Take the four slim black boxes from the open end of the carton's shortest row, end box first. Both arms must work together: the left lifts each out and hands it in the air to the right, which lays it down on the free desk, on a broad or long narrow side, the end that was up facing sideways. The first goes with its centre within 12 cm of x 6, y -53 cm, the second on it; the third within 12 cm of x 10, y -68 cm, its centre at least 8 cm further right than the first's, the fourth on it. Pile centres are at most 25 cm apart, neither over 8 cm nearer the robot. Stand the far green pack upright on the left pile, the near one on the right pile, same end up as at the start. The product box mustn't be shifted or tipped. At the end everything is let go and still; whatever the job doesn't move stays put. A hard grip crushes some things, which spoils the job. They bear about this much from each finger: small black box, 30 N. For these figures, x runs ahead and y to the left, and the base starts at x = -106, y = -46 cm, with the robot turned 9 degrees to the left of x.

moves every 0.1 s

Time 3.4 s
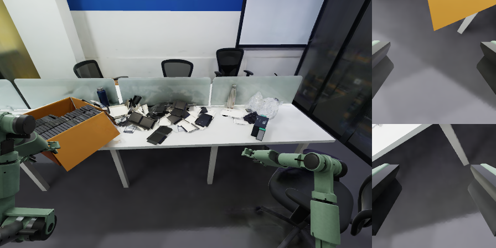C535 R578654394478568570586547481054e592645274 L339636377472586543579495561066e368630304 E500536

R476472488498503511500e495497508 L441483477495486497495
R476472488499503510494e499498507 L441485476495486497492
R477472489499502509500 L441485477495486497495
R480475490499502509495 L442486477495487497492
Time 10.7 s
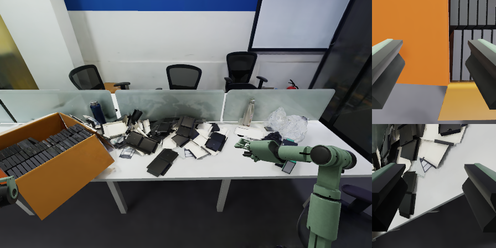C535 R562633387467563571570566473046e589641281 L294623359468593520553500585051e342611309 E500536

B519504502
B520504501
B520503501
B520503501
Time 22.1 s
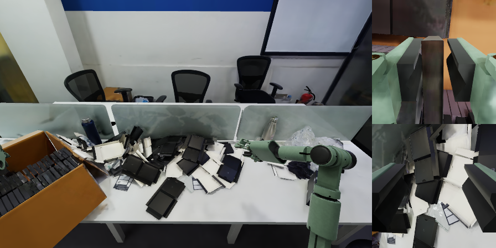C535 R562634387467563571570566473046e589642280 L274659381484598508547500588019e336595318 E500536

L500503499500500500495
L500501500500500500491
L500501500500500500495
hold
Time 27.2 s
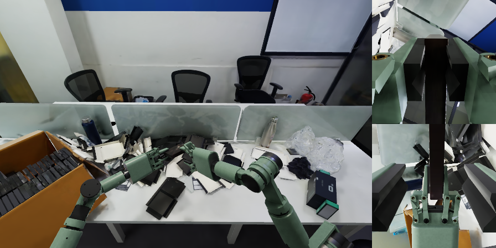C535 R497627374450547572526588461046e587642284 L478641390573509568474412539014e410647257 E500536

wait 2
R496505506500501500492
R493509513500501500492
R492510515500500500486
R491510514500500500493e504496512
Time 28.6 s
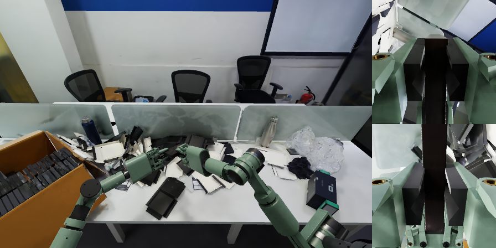C535 R491633383450547573526588460014e588640290 L478641391572509568474412539014e410647257 E500536

hold
R500500500500500500507
L499499500500500500522
L498499499500500500522
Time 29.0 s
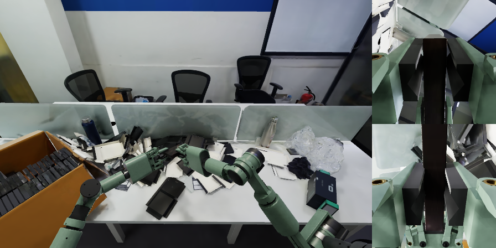C535 R491634383450547572526588460014e589639290 L477641391572508568474412539025e409647256 E500536

R506500504 L491499491500500500517e475502493
R512499509 L484498484e464503486
R518501509 L477499484500500502500
R520502507 L474498487499500503500
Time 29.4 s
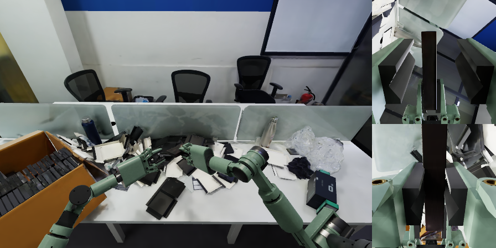C535 R496634385450548572526588460014e593640291 L471640385573509568475411539035e397647253 E500536

R527507499500502500500 L462494490495500508500e460499501
R532511491499504499500 L450491494493500512500e447497514
R535514487499504499500 L442490497493501516500
R537514486499504499500 L437487498491502517500
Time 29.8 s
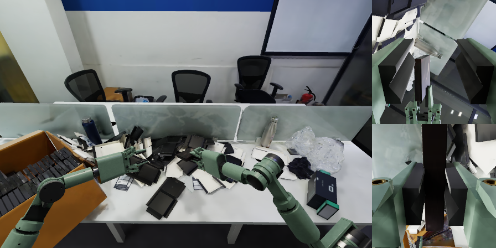C535 R509639381454549574525587458014e602642285 L450637382570530565491414550035e378645259 E500536

R539515486498504499500 L435484499492501517500
R538515486498504499500 L436485498492501517500
R538515485499505499500e519507464 L436485498491501516500
R537516485499505499500e517506461 L436486498491501516500
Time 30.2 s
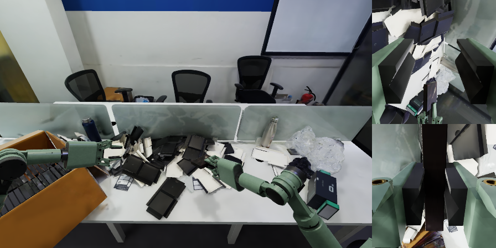C535 R525645375459551576523586455014e613645273 L422631381561555558512422562035e354635276 E500536

R537517484498504500500 L437487496491502516500
R538515485498504500500 L435487497492501516500
R538515485498504499500 L434490496492501516500
R538514485499504499500e520498463 L434493494491501516500
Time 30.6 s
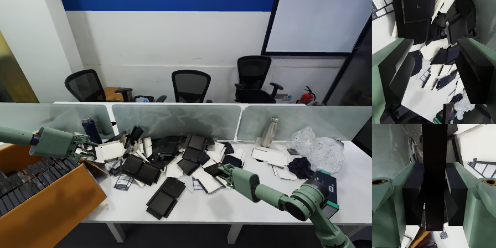C535 R541651369464553577521585451014e623645260 L395627379547574548530436570035e334618287 E500536

R538514485499505499500e518497460 L434496494491501515500
R538515484498505500500 L435497493492501514500
R537515485498504499500 L435500491492500514500
R538515485499504499500 L435503491491500514500e480471502
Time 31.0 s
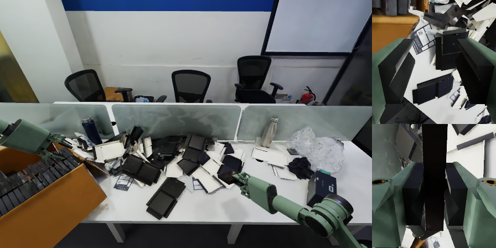C535 R557657363470555578518584448014e632642245 L367627376530588537543453577035e321603289 E500536

R537514485499504499500e517489461 L437506490492501514500e484476500
R537515485498504499500e513488461 L438508489492501513500
R537515484498505500500 L436510488492500513500
R536515484499504499500 L438510488493500513500
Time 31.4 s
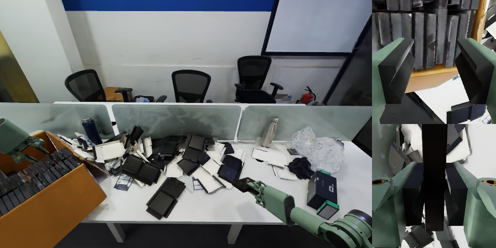C535 R573663356476556579515583446014e639637230 L340631372512596527552471580035e315593288 E500536

R533516487499503499500 L437511488492500513500
R529515492499503500500 L438510488492501512500
R524516495e507489482 L438510488492501512500
R521516498e505492486 L436510488492500513500
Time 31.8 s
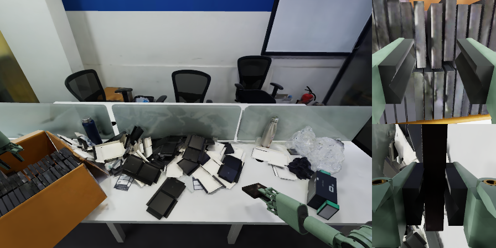C535 R584669353478557579514582445014e646631221 L313636367494599515557492582035e310586286 E500536

R518517501 L451514493495500510500
R516518503 L466519498497500506500
R514516504 L478524502498500503500e504509501
R512514503 L487525505e506513502
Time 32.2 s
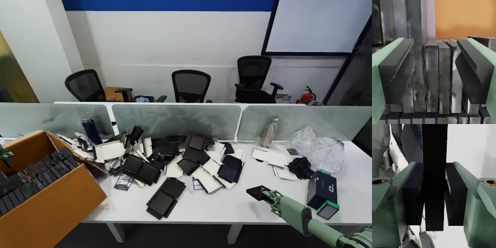C535 R591676355479557580513582445014e649628220 L299644367485598511558500582035e310585285 E500536

R506507501 L495514503
Re497501499 L499504501
Re496502499
hold
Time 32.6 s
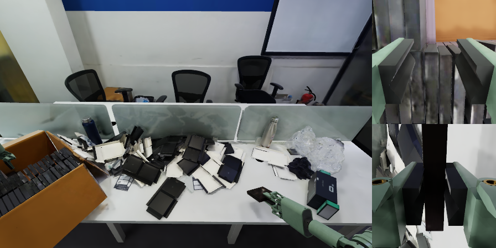C535 R592678355479557579514582445014e650628220 L299647367485598510557500582035e311587285 E500536

hold
hold
R499512506499501499500 L497508503
R497524511 L494516506
R496526512 L495516506
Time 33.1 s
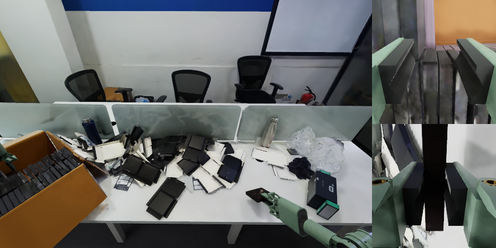C535 R592685357480558579514581444014e647630222 L297651368485598510558500582035e312588286 E500536

R497525511 L496512505500499500500
R498520506 L497509503
R499516502 L497508502
R500509500 L498504501
